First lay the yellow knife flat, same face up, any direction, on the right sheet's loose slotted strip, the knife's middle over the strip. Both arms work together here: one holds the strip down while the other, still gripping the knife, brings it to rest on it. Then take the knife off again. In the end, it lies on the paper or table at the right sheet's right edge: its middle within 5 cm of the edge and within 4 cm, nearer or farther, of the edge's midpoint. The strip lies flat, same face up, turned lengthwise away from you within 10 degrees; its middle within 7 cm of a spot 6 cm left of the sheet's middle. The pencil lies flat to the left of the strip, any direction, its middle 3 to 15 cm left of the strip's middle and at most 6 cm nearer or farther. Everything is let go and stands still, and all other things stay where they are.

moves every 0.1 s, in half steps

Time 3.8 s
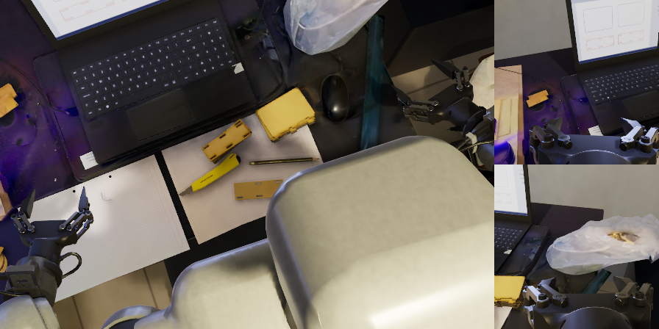C580 R578775341457558569584498555090e638708203 L418777286495558581600502505089e464732149

R486506497497492496460 L504504500497504501460
R472510493495484493460 L510508498495508502460
R454516490493474487464 L517516498492512503460
R444518487492468485482 L520520497490514502460e445466489
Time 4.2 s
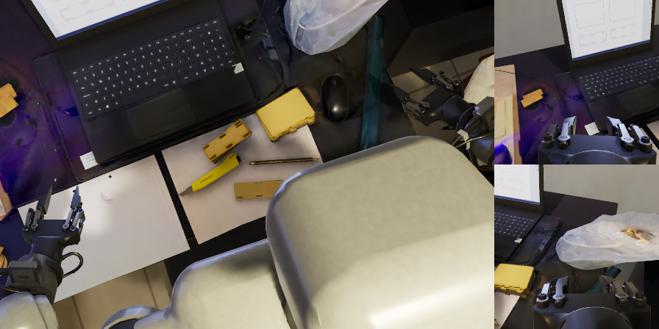C580 R573778339453564560576495565046e643707211 L421778286499561579600503499040e460731148

R435518487492464485493e565474601 L521520498490516502460e436460489
R437518488490464484500e564468616 L520520497489518503467
R437522483489464483500 L521520498489516503484
R438520486490466484500 L520520497489516503500
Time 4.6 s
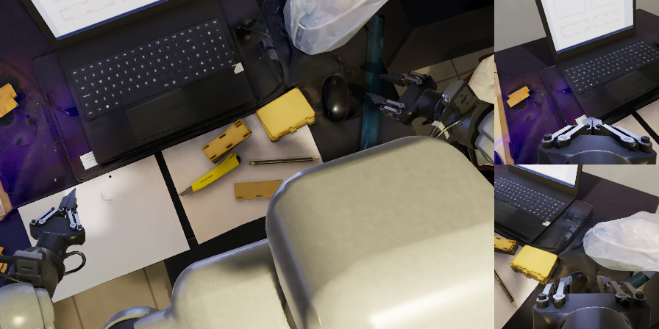C580 R561782336448574543558493581042e654703232 L425782286507567574599505487000e448725148

R436520485491466486500 L521520498490516502500e445466503
R438520486492464485500e530458655 L520520497492516503500e439462505
R440520485490464484500e519446669 L521520495489516503500
R440524480489462481500 L521520495489516503500
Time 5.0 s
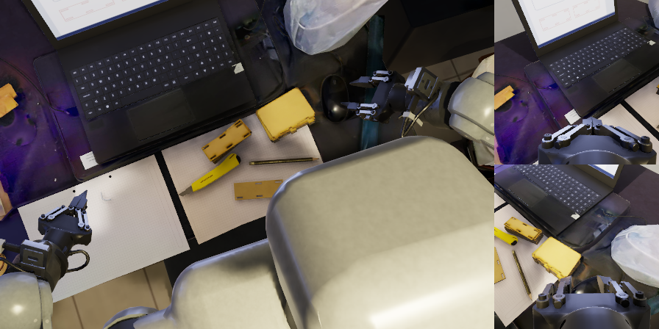C580 R549786332448582525537495593042e658696261 L429785285514572568597506475000e436719150

R440524480491464482500 L521518498492516503500
R438522481492464485500 L519520498490516502500e441468519
R439524478490464484500 L519520498489516503500e434462524
R441524479491464482500 L520520497489516503500
